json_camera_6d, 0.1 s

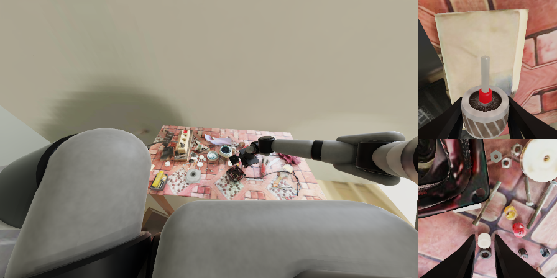R 208 151 718, -4 71 70, -33 -67 66, 18. L -380 178 665, 1 71 70, 92 27 -29, 41. Base. Camera 633, 0 -70 -72
{"right": {"position": [0.208, 0.151, 0.718], "rotation": [-0.943, 0.206, -0.260, -0.330, -0.671, 0.664], "gripper": 0.018}, "left": {"position": [-0.380, 0.178, 0.665], "rotation": [0.395, -0.646, 0.654, 0.919, 0.269, -0.289], "gripper": 0.041}, "base": [0.000, 0.000, 0.000]}

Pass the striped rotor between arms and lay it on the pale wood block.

{"right": {"position": [0.207, 0.151, 0.718], "rotation": [-0.943, 0.207, -0.260, -0.330, -0.672, 0.663], "gripper": 0.020}, "left": {"position": [-0.380, 0.177, 0.666], "rotation": [0.396, -0.650, 0.649, 0.918, 0.276, -0.284], "gripper": 0.000}, "base": [0.000, 0.000, 0.000]}
